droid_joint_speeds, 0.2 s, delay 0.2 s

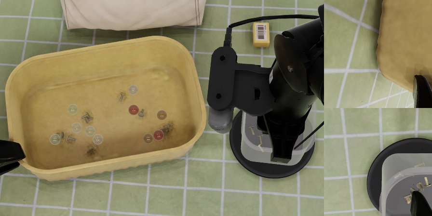R joints 25 112 -78 1 54 -63, 357 -133 64, 8 5 -100, 99 -9 7, 18. L joints 8 102 -35 -83 52 52, 299 186 65, 40 -71 -58, 28 -50 82, 13. Camera 14 -15 865, 40 2 -91, 4 -100 -1

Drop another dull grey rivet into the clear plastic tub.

[0.19, 0.12, -0.60, 0.03, 0.47, 0.57, 0.77, 0.00, 0.00, 0.00, 0.00, 0.00, 0.00, 0.88]
